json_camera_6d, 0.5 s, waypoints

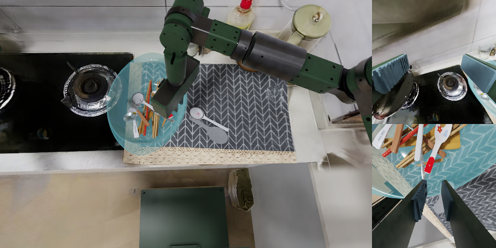R -29 -62 587, -4 29 96, 53 -80 27, 23. L -374 -138 304, -6 -79 61, 94 16 31, 86. Camera 682, 3 -29 -96
{"right": {"position": [-0.029, -0.062, 0.587], "rotation": [-0.844, -0.521, 0.126, 0.534, -0.802, 0.267], "gripper": 0.023}, "left": {"position": [-0.374, -0.138, 0.304], "rotation": [0.340, -0.594, -0.729, 0.938, 0.163, 0.305], "gripper": 0.086}}

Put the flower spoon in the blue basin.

{"right": {"position": [0.097, -0.046, 0.617], "rotation": [-0.891, -0.442, 0.104, 0.453, -0.850, 0.271], "gripper": 0.022}, "left": {"position": [-0.374, -0.139, 0.304], "rotation": [0.341, -0.593, -0.730, 0.938, 0.163, 0.305], "gripper": 0.086}}
